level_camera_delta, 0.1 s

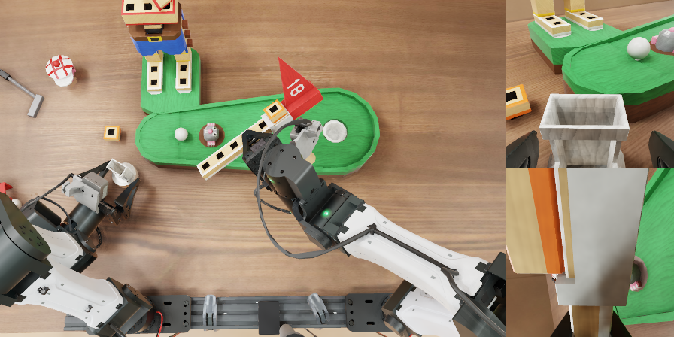R -11 739 276, -48 47 74, 42 86 -27, 16. L -280 862 242, 50 21 84, 86 -1 -51, 72. Camera 907, -1 96 28, 100 1 0

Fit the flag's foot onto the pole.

R500500500500500500488 L500500500500500500460
